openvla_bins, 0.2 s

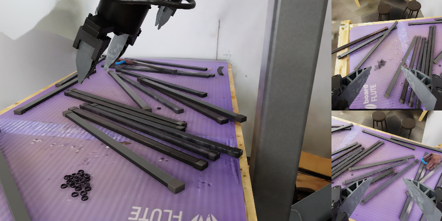R -24 -279 1014, -48 83 29, -14 -39 91, 75. L -106 -59 497, -45 76 46, 31 -34 89, 76. Camera 314, 0 -93 -36

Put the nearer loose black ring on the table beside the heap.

130 146 114 131 125 111 166 146 134 158 130 110 103 165
